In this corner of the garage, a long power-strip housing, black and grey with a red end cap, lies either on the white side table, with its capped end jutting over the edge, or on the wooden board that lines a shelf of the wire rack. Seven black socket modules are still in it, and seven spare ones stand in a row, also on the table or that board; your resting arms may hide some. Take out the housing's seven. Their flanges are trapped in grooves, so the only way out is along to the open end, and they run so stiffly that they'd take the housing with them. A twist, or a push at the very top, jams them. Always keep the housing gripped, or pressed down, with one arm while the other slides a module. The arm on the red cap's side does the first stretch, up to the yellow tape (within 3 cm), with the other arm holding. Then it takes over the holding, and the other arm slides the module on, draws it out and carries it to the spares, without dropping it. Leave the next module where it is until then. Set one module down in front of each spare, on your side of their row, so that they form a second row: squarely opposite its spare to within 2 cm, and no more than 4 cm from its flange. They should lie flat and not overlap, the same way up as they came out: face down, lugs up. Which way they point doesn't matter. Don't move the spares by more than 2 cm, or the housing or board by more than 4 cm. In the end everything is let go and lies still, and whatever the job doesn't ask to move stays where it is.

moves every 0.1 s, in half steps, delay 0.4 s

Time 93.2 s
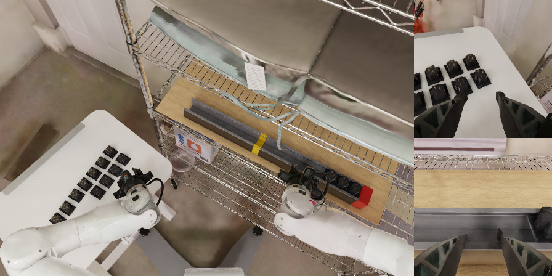C565 R587744336540559571587501451042e615662250 L433773342463563569586494551039e393702263

R500494500 L546474518504518501500
R499490499499500501500 L555468523504520501500
R499488499 L565462527507524501500
R499490499499502501500 L545472519504518501500
R500490497497502503500 L545474519504518501505
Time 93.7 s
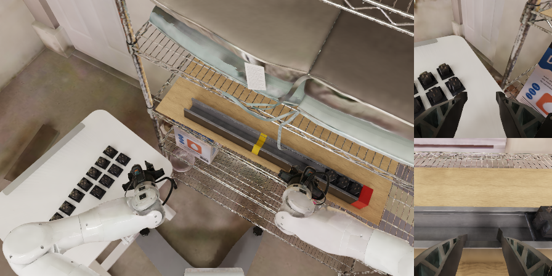C565 R587743336539560569587500451042e615662249 L445766348475559577593493536039e395701267

R501488496496500502500 L555468523506520503505
R501486496496500502500 L562462527507522501500
R501490496 L545472519506516500500
R504492496497502503500 L542474520504516501500
R507494493 L555468523506522503500
